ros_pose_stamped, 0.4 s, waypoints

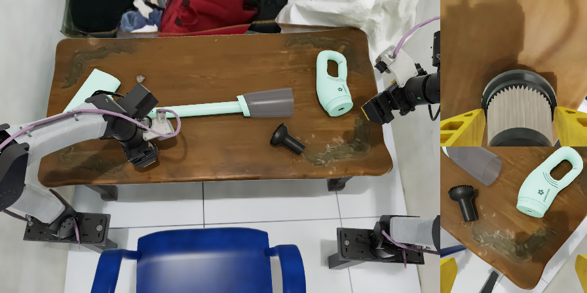R 288 -340 256, 36 36 -86, 69 -73 -1, 92. L 212 222 53, 8 -13 -99, -87 -49 0, 56. Camera -167 -9 1015, 38 3 -92, 6 -100 0
right_pose: {position: {x: 0.2879, y: -0.3400, z: 0.2557}, orientation: {x: -0.896, y: -0.355, z: -0.244, w: 0.104}}
right_gripper: {position: 0.0921}
left_pose: {position: {x: 0.2116, y: 0.2215, z: 0.0525}, orientation: {x: 0.861, y: -0.502, z: 0.067, w: 0.038}}
left_gripper: {position: 0.0564}

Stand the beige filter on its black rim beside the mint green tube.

right_pose: {position: {x: 0.2876, y: -0.3398, z: 0.2555}, orientation: {x: -0.897, y: -0.355, z: -0.244, w: 0.105}}
right_gripper: {position: 0.0928}
left_pose: {position: {x: 0.2098, y: 0.2223, z: 0.0449}, orientation: {x: 0.859, y: -0.505, z: 0.078, w: 0.045}}
left_gripper: {position: 0.0523}
